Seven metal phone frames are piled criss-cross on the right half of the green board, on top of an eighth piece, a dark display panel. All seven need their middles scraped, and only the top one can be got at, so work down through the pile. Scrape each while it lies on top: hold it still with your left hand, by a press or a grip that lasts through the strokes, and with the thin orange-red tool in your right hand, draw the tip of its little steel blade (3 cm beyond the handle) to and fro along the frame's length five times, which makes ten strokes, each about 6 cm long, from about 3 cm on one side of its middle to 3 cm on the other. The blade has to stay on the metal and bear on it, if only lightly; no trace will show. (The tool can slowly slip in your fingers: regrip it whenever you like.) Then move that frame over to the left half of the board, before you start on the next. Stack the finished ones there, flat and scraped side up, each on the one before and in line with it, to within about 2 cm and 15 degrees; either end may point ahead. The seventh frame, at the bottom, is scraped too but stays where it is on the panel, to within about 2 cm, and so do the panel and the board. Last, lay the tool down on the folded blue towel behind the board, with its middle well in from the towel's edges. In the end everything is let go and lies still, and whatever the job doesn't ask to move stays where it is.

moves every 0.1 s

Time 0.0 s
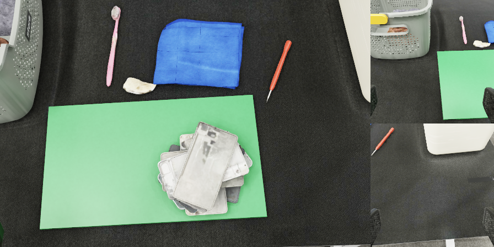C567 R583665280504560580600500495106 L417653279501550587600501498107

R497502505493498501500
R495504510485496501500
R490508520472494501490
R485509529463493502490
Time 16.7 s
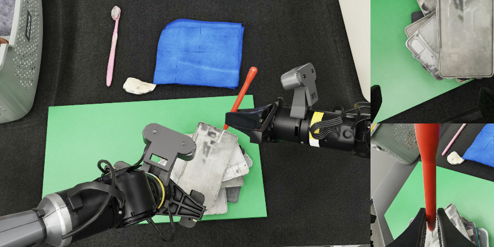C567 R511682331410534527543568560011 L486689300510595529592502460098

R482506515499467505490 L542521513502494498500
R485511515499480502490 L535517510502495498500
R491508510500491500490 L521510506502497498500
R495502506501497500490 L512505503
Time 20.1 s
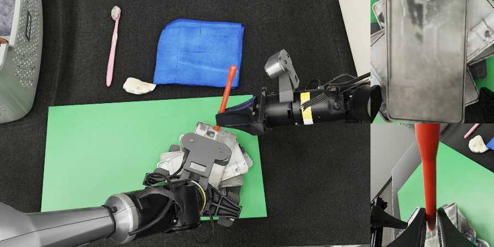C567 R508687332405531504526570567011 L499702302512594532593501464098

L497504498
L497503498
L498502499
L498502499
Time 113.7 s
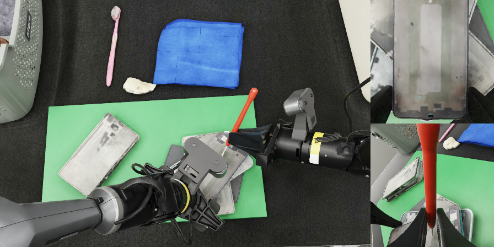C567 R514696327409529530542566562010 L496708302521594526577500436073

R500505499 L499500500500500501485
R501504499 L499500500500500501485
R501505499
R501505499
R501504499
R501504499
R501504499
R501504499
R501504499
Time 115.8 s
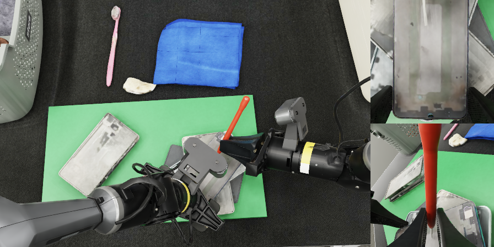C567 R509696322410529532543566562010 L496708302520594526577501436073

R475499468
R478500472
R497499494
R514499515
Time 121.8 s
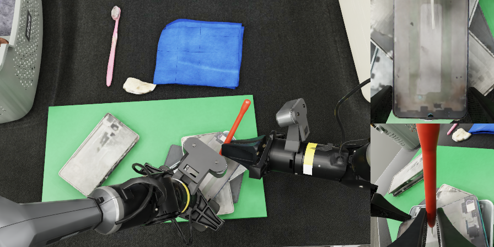C567 R511696321409529528541567562009 L496708302520595526577501437073

R509499516
R509499516
R509499515
R507499513
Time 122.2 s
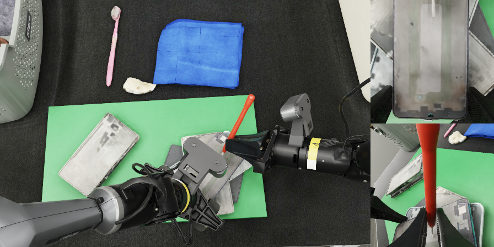C567 R513696324409529528541567562009 L496708302520595526577501437073

R505499511
R503499509
R503499509
R503499509
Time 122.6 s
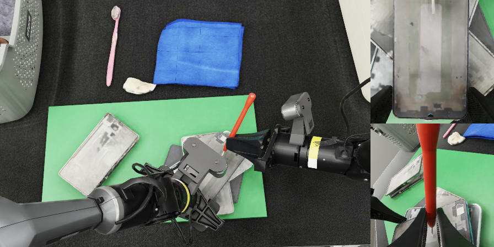C567 R513696324409529528541567562009 L496708302520595526577501437073

R503499508
R503499507
R502499505
R501499504
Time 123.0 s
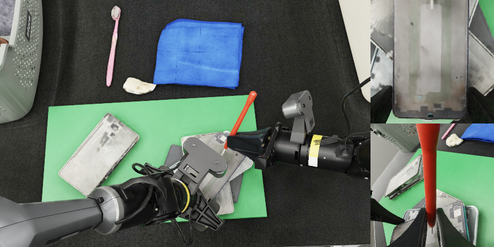C567 R513696325409529529541567562009 L496708302520595526577501437073

R501499504
R501499503
R501499502
hold
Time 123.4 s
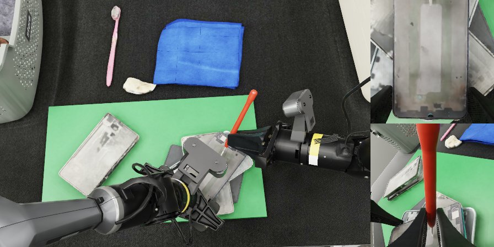C567 R514696326409530529542566562009 L496708302520595526577501437073

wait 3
R501489502
R503478504
R506470508 L500490500
R508464510 L499479500
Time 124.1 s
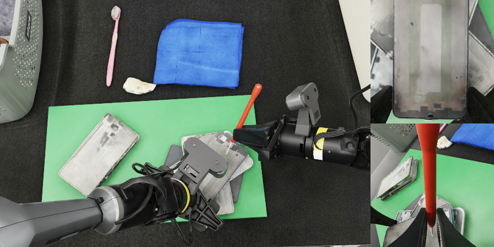C567 R517695329412536531547564561009 L496707302519595526577502436073

R504465509501498505491 L485477503
R501469506501497506491 L474476507500498498490
R499474503501497506491 L472481508500498496490
R496478499501497506491 L465488509500497497490
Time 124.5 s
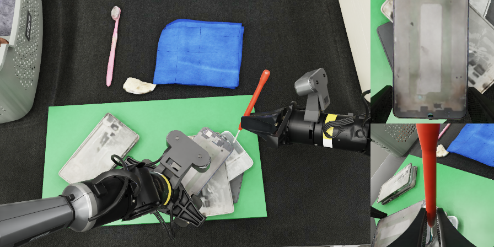C567 R520691332412536531547564561010 L489702302518595525576503435073

R494480497501497506491 L463492509500497497490
R493481495501497506491 L465493510501497497490
R493481495502497507491 L465493511501497496490
R492481496502498507491 L464493512501497496490
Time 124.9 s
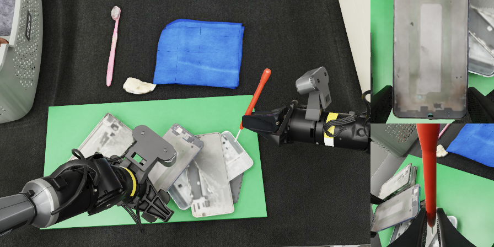C567 R520690333412536531547564560010 L473702305517596524578502437073

R492481495502497507491 L466494511502497496490
R492483495501497506491 L465494511502497496490
R494488497501498505491 L463494512502497496490
R496493498 L465493512502498496490
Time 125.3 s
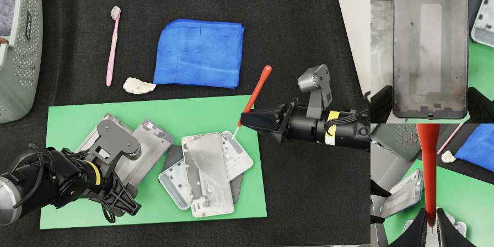C567 R519686332410532530544566562010 L460702307517596524579501439073

R498497498 L467494512502498496490
R499499499 L471495511503498497490
L476495510503498497490
L480495509503498497490
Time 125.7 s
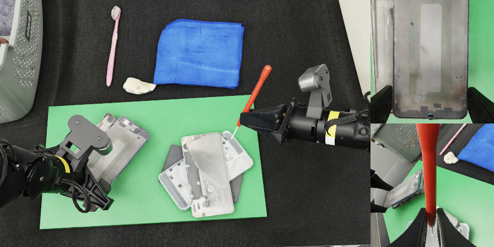C567 R519686332410531530543566562010 L450702309518596523579500439073

L484495509503498497490
L490495508503499498490
L494498507503498498490
L496501506503498498490
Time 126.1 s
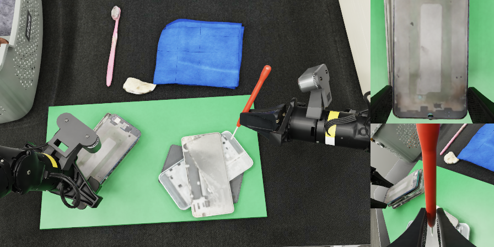C567 R519686332409531530543566562010 L446702310518595523579500438073

L496503506503498498490
L496504506502498498490
L496505506502497498490
L495506505501497498490
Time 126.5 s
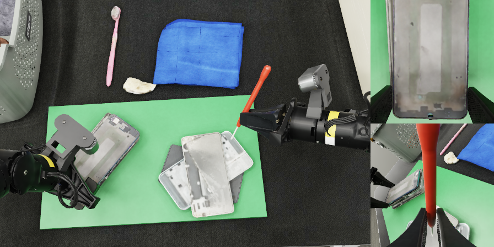C567 R519686332409531530543566562010 L445703310519595524578500438073

L497504505501497499490
L498502505501497499490
L499500504501497499490
L499500504502497499490
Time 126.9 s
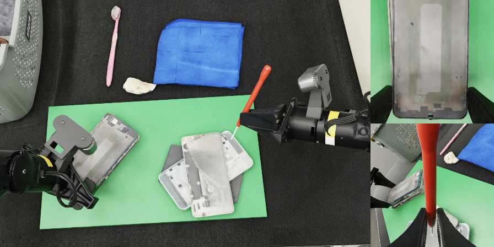C567 R519686332409531530543566562010 L444704310519595524578500438073

L500500504502497499490
L499500504501497499490
L500499504
L500499502
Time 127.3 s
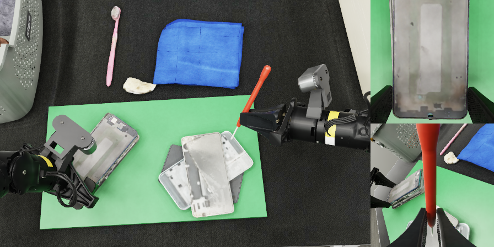C567 R519686332409531530543566562010 L444705311519595525579500439073

L501499502
L501499502
L500499502
L500499502
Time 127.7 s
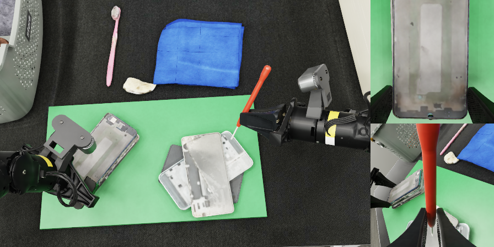C567 R519686332409531530543566562010 L444705311519595525580499440073

L500499502
L501499502
hold
hold
hold
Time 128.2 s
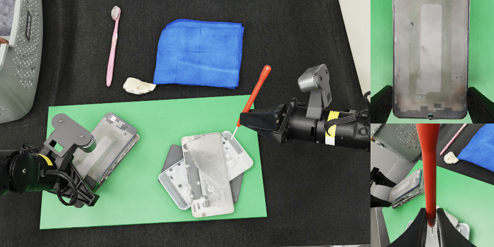C567 R519686332409531530543566562010 L444704311520595525580500440073

hold
hold
R498501500500499500491 L500500500500501500514
R496501500500498500491 L500500500501501500513
R492503501500495499491 L500498499500500500510
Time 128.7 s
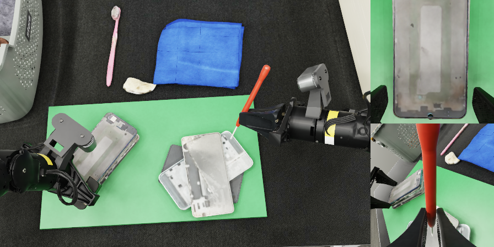C567 R518685332409530529542565563010 L444704312520595526580500440085

R490505501500493499491 L500496499
R489507500499493499491 L502486498
R489508499499493500491 L504477497
R489507499499492500491 L522478492500494500500
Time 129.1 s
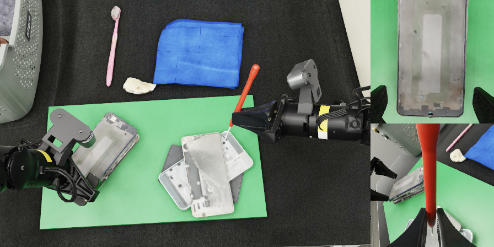C567 R515687332408531522538563568010 L446700312520594527581499441086

R488507499499492500491 L539484487499488500500
R488506499499492500491 L550492485499482501500
R488507499498492500491 L552495486499478501500
R488507499498492500491 L551499486499476501500
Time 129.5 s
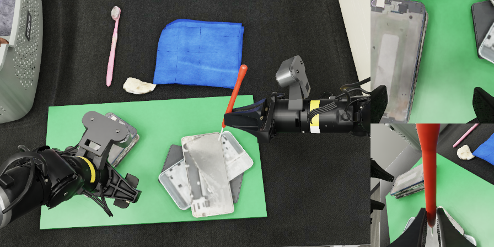C567 R511688333406531514532562572010 L463697309515594530590499456086

R488507499498492500491 L550502486499475502500
R488507499499492500491 L549503486500475502500
R488506499499492500491 L549504486500475502500
R489506499499492500491 L549506487500475502505
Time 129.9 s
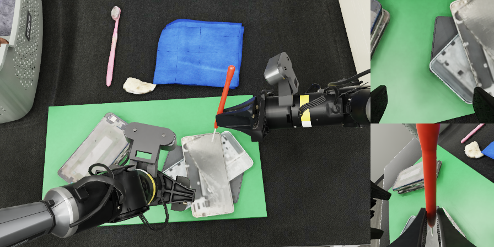C567 R507690333405532506526561575010 L482698305508594533598498481087

R489507498498492500491 L549507487500475503505
R489507498498492500491 L548508487500475503500
R488507498498492500491 L547508487500475503500
R490506499498493500491 L538507489500482503500
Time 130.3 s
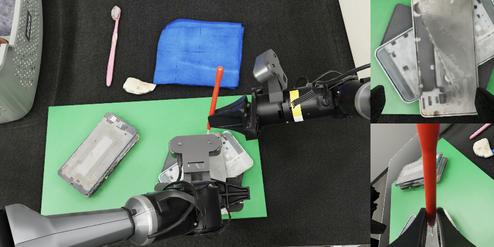C567 R504691333405532498519561577010 L501701301499594533600499506090

R492505499498494500491 L529506490500488503500
R496504498498497500491 L513504492500493503500
R498504498 L502502495500496503500
R499503498 L495500497500498503500
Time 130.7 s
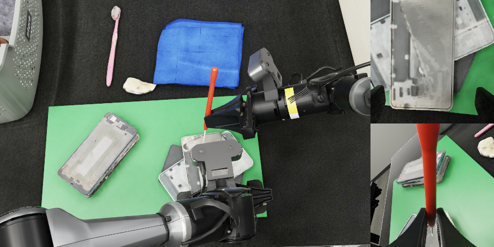C567 R503692333405532495516561578010 L507702300497594533599499513090

R499503499 L494500498500498503500
R499503499 L495500498500499503500
R499503499 L495500498
R499503499 L496500498
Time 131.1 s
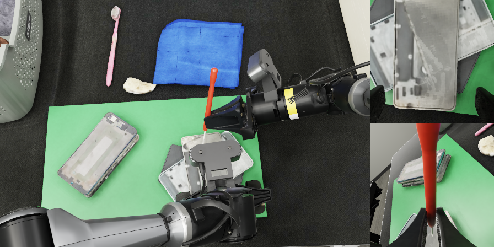C567 R502692333405532495516561577010 L507702299495594533599501514090

L497500499
hold
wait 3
R501503497 L498505500
R502506495 L498510499
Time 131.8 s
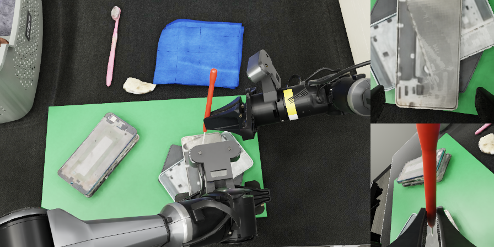C567 R502693333405532494516562577010 L506702299493594533599502515090

R502506495 L498510499500501500500
R502507494 L498512499
R502507494 L500511500
R502507493 L500512500501503499500
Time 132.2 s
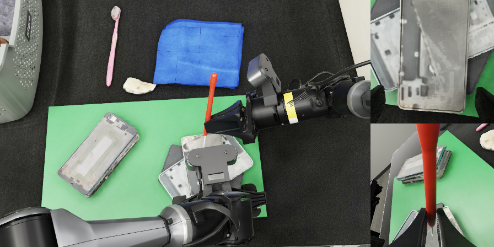C567 R503694331405532494516562577010 L505705298493594533599503515090

R502507494 L501511500
R502505495 L501511500
R502504497 L501511501
R502503498 L501508501
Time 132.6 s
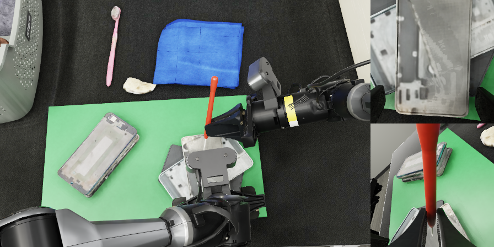C567 R503695330405532494516562577010 L505708298493594533599502513090

R502502498 L501506500
R502502498 L501504501
R502502498 L501503501
R501501499 L501503501
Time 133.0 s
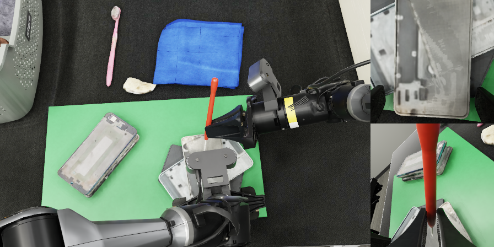C567 R503696330405532494516562577010 L505708298493594533599502513090

L500503501
L500502500
hold
hold
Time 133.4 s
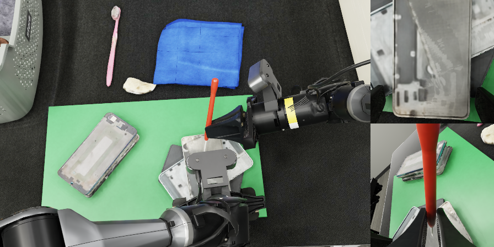C567 R503696330405532494516562577010 L505709298494594534599502512090

hold
R501506499 L500500500500500500471
R501513498 L500500500500500500472
R500512498 L500500500500500500484
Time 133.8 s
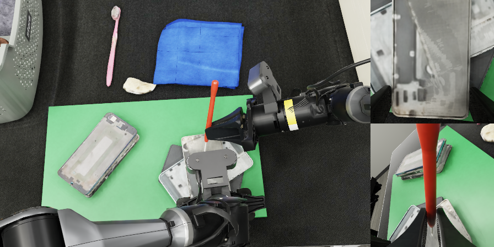C567 R503697329405531494515562577010 L505709298494594534599502512076

R500507498 L500500500500500500486
R501506499 L500500500499500500486
R501506499 L500500500500500500486
R501506499
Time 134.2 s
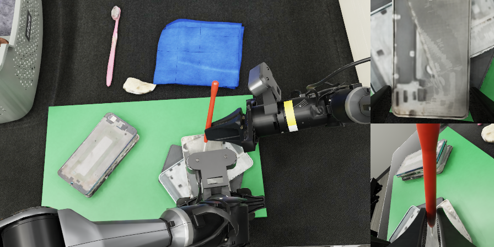C567 R503697329405530494515562577009 L505709298494594534599502512076

R501506499
R501505500
R501505500
R501505500
R501504500
R501504500
R500504500
R500504500
R501503500
R503503485
R505503471
R505503469
R505502463
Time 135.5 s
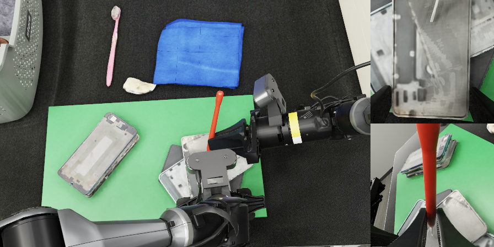C567 R504697323404529496516563576009 L505709298494594534599502512076

R505502459502498498491
R504502464502498498491
R500501491502498498491
R496501518
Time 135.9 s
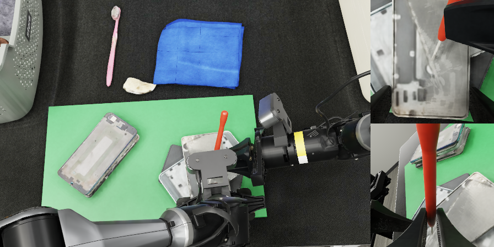C567 R506697315404529495516563576009 L505709298494594534599502512076

R495501524
R494500535
R494500543
R495499539
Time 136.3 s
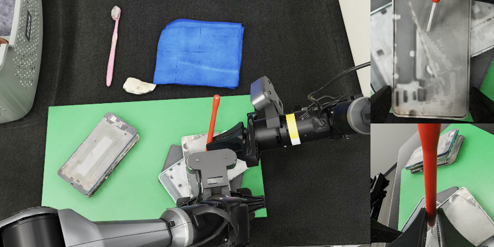C567 R503697324405529492513563576009 L505709299494594534599502512076

R500500511
R505501485
R506502478
R507501469
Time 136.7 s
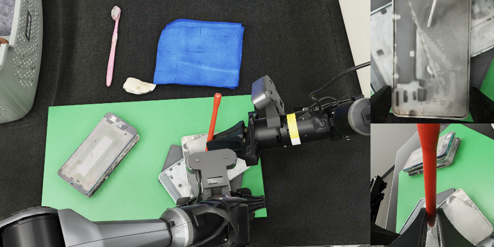C567 R504697322405529494515563576009 L505709299494594534599502512076

R508502463
R506502467
R501502493
R496501519
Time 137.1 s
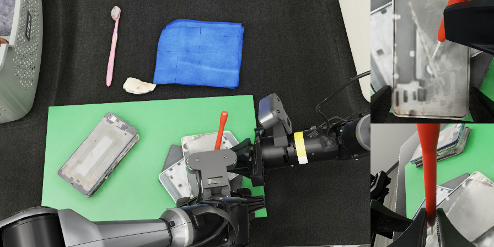C567 R506697315404529495516563576009 L505709298494594534599502512076

R495501525
R494500536
R494500543
R496499539
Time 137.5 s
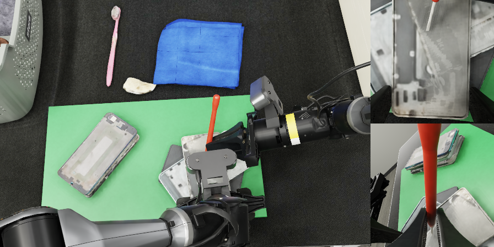C567 R503697324405529492513563576009 L505709299494594534599502512076

R501500511
R505501485
R506502478
R507501469
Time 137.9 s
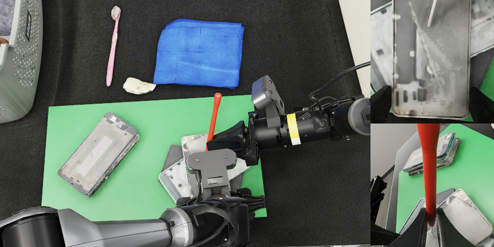C567 R503697323405529494515563576009 L505709298494594534599502512076

R508502463
R506502467
R501502493
R496501519
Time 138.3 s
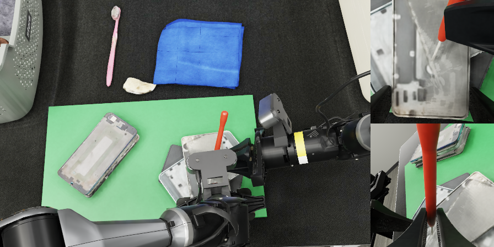C567 R505697315405529495515563576009 L505709298494594534599502512076

R495501525
R494500536
R494499542
R495499539
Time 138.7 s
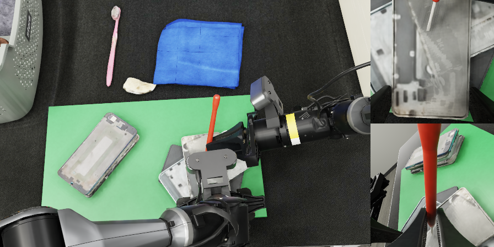C567 R503697322405529492513563576009 L505709298494594534599502512076

R500500511
R505501485
R506502478
R507501469
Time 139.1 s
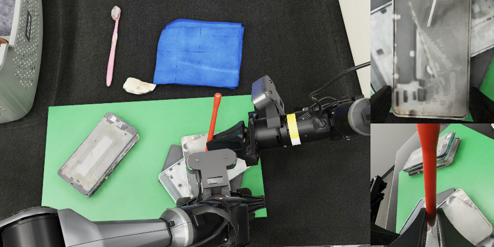C567 R504697322405529494515563576009 L505709298494594534599502512076

R508502463
R506502467
R501501493
R496500519
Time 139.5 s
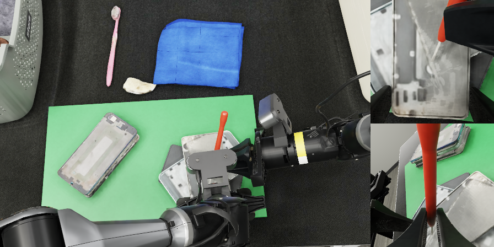C567 R505697315405529495515563576009 L505709298494594534599502512076

R495501525
R494500536
R494500543
R495499539
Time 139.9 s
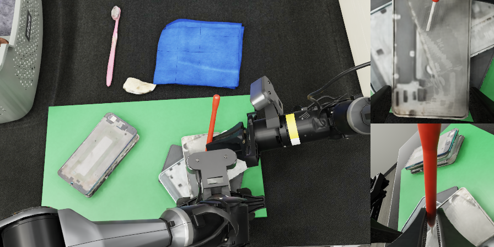C567 R503697324405529492513563576009 L505709298494594534599502512076

R500500511
R505501485
R507501478
R507501469
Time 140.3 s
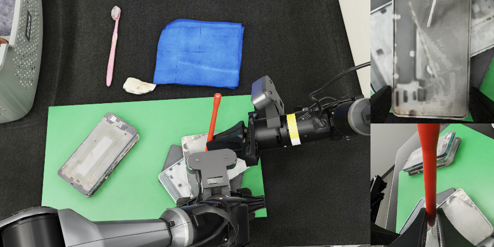C567 R504697322405529494515563576009 L505709298494594534599502512076

R507502463
R506502468
R501501492
R497501514
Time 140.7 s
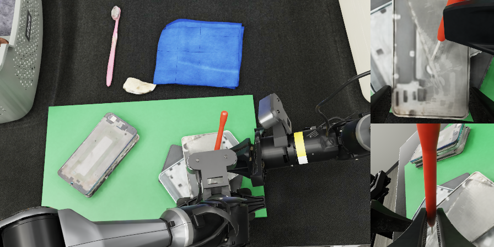C567 R506697315405529495516563576009 L505709298494594534599502512076

R495501524
R496501522
R497500523
R498500522
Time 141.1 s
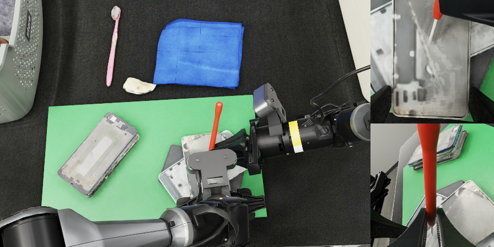C567 R504697319405529492513564576009 L505709298494594534599502512076

R498500523
R498500521
R499500519
R500500518
